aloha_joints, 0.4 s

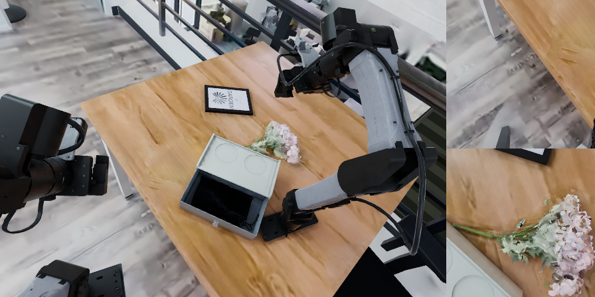R joints -12 78 98 -84 -7 -11, 277 -334 296, 45 2 -89, 1 -100 -2, 94. L joints -34 50 73 -79 -7 -15, 169 213 264, 52 -18 -83, -30 -95 2, 94. Camera -123 105 711, 50 -34 -80, -35 -92 18
[-0.589, 0.880, 1.273, -1.387, -0.131, -0.254, 1.00, -0.216, 1.353, 1.707, -1.469, -0.115, -0.196, 1.00]

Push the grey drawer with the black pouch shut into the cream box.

[-1.087, 0.844, 1.191, -1.393, -0.441, -0.686, 1.00, -0.216, 1.353, 1.707, -1.469, -0.115, -0.196, 1.00]
